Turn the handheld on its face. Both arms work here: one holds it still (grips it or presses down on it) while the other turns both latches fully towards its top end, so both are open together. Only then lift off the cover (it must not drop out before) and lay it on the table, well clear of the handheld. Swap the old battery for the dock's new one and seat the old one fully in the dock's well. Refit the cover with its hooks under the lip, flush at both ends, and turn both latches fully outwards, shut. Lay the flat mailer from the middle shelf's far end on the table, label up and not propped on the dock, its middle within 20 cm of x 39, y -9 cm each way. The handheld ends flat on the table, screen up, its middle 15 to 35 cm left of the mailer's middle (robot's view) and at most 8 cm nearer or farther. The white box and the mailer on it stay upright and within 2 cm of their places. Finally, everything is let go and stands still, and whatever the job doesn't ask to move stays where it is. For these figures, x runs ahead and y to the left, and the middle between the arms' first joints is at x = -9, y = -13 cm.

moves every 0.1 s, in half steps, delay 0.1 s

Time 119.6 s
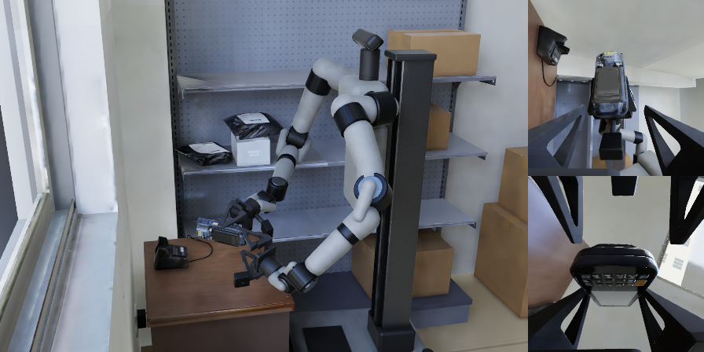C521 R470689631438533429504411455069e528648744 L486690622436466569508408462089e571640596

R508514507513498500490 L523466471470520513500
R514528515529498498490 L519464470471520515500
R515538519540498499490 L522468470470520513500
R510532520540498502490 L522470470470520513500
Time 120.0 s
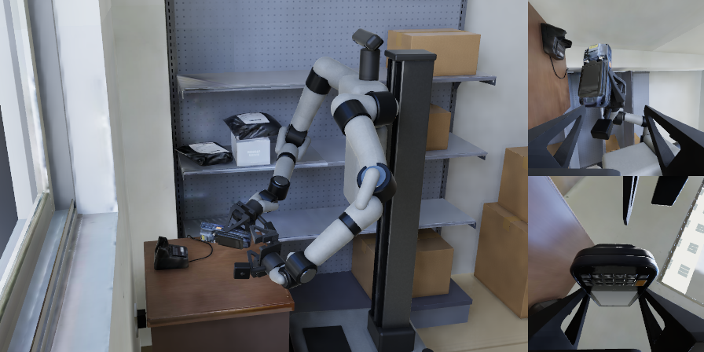C521 R473694633440545434503419441069e526646745 L491684617450477583512403480089e572632591

R509530518540496502490 L522468470471522515500e508462481
R511532517538496500490 L522470470470520513500e511460481
R511534517538496500490 L525472473471520512500
R512536516538496500490 L533480474472520509500
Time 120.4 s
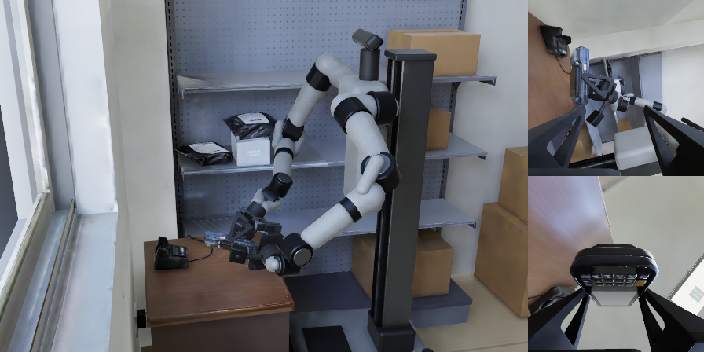C521 R476701637442562447504437422069e523641744 L494677611464490593520402498089e573623587

R512536519541496501490 L528476471471520512500
R509536521541496501490 L528472471471522512500
R509534518541496501490 L525472470470522513500
R509534518541496501490 L522468470470520513500
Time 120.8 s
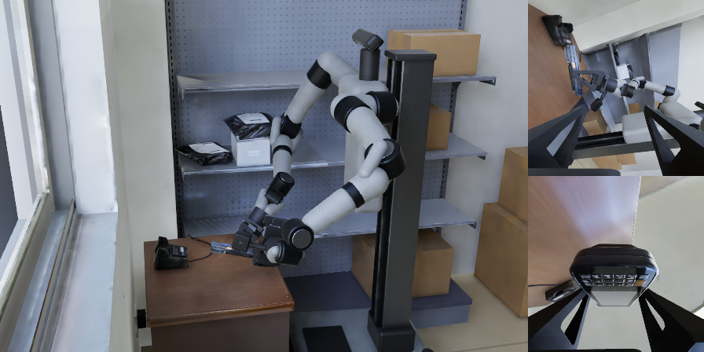C521 R479709641444575465506462408069e520637740 L500673606478506597529405513089e574614585

R512534519541496501490 L515480480483512508500
R512534519540496502490 L507494489494506502500
R514542517539496498490 L502502499
R514548517536496494490
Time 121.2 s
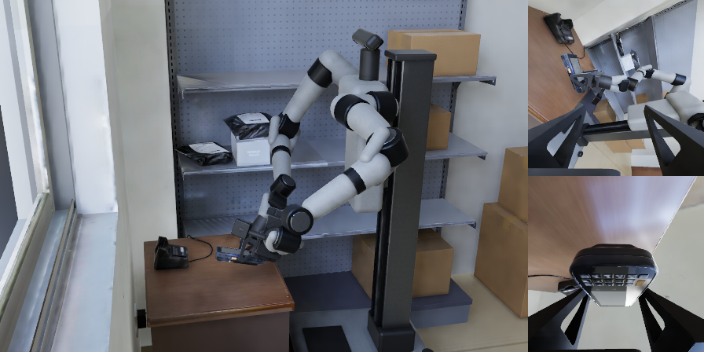C521 R483717645445582485510488401069e519636734 L502670604483514598534408519089e575608584

R507548509525498490490
R505552503515500486490
R504552502508500484490
R500542500502500486490
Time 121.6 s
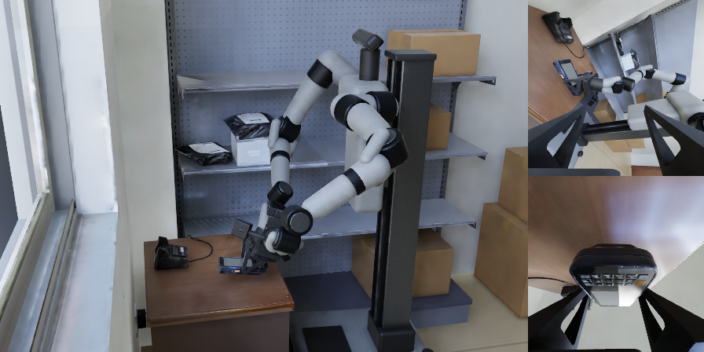C521 R484727647453588496511501401069e519637728 L502670604483514598534408519089e575609584

R499528498500500490490
R496520498501502494490
R492518496
R495512497
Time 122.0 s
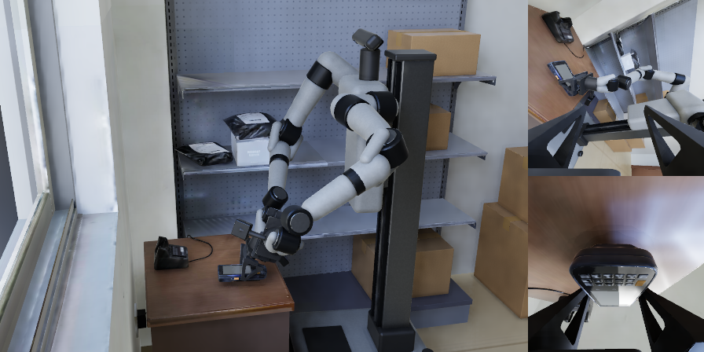C521 R483731647457590496510500401069e520639726 L502670604484514598534408519089e575609584

R495510497
R492508496
R489510499
R493508501
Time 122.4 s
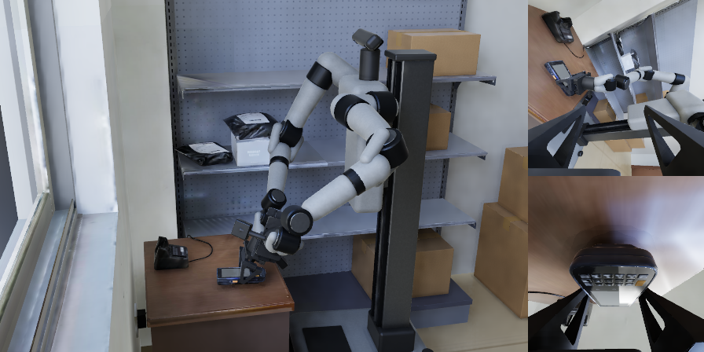C521 R482733646457590496510500400069e520639724 L502670604484514598534408519089e575609584

R497508502
R497508502
R494510505
R495508507
